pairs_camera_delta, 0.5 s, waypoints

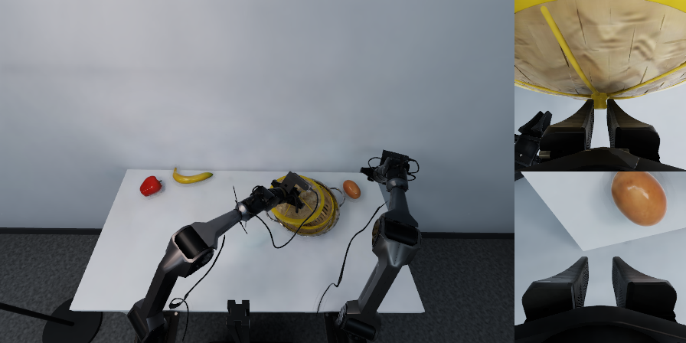R 475 25 1010, 16 17 97, -93 -29 21, 23. L 148 76 944, 57 -3 82, -68 -58 45, 13. Camera 951, 2 -62 -78

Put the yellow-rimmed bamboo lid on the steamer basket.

R: position x=-1 y=+0 z=+0 rotation rx=+0.2 ry=-0.1 rz=+0.1 grip=+1 | L: position x=+44 y=+2 z=+9 rotation rx=+0.6 ry=+2.5 rz=+1.7 grip=-13
